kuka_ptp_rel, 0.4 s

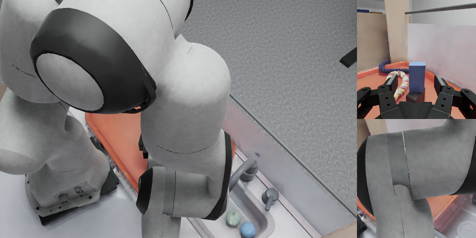R joints -38 26 -16 -160 69 95 128, 256 -9 89, 50 85 -17, 86 -51 0, 60. Camera 74 -398 845, 25 43 -87, 87 -49 0

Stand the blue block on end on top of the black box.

PTP_REL {A1 -1.19, A2 -9.08, A3 -4.72, A4 -2.07, A5 -7.05, A6 -1.65, A7 6.21}
GRIP(60.3)
